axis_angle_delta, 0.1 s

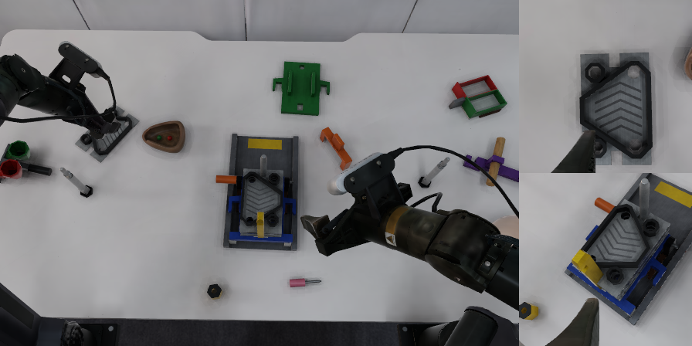R 197 -114 246, 45 47 -76, 56 -81 -18, 93. L 427 319 146, 33 -18 -93, -58 -81 -4, 99. Camera -1 1 858, 38 0 -92, -1 -100 0

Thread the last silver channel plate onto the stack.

right position: -0.8 -1.4 0.4; rotation: 0.25 -0.86 0.44 9.2; gripper: 9.3
left position: 1.2 2.5 -2.9; rotation: -0.46 0.89 0.00 2.2; gripper: 9.9
